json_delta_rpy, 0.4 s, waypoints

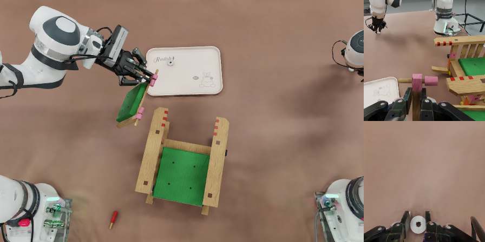R 517 -666 20, 26 -43 -86, -86 -51 -1, 25. L 358 122 238, -25 -80 -55, -95 30 -1, 14. Camera -82 7 1034, 35 2 -94, -1 -100 -2

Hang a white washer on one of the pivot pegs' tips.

{"right": {"position": {"x": -4.2, "y": 7.1, "z": 89.5}, "rotation": {"roll": -3.7, "pitch": 4.5, "yaw": 10.3}, "grip": 0.00}, "left": {"position": {"x": 0.1, "y": 0.1, "z": 0.1}, "grip": 0.00}}
